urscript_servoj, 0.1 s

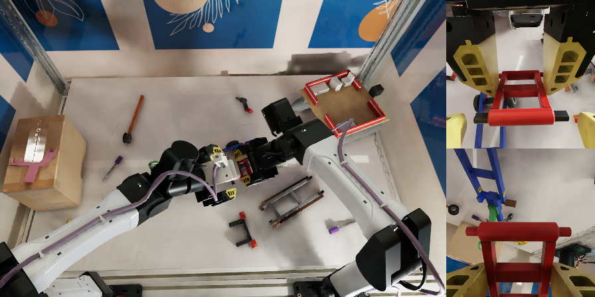R joints 26 94 84 -59 -33 99, 288 -64 193, 2 62 -78, -92 -30 -26, 45. L joints -46 82 61 -14 14 29, 270 -27 211, 39 -73 -56, -92 -28 -26, 84. Camera -37 -10 905, 48 -1 -88, -2 -100 0
servoj([0.4452, 1.6476, 1.4615, -1.0307, -0.5725, 1.7277]) # right
rq_move(133) # right
servoj([-0.7947, 1.4291, 1.0579, -0.2403, 0.2465, 0.5027]) # left
rq_move(26) # left

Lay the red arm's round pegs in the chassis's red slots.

rq_move(255) # right
servoj([-0.8064, 1.4574, 1.0633, -0.2041, 0.2217, 0.4875]) # left
rq_move(22) # left
